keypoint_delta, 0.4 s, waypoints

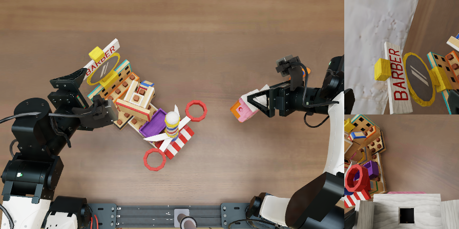R 234 698 268, -69 64 34, 72 53 45, 81. L -180 623 257, 33 39 86, 28 83 -48, 89. Camera 896, 1 96 29, 100 -1 0

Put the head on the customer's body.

R497472515498470518460487470 L525459522552478480556467483
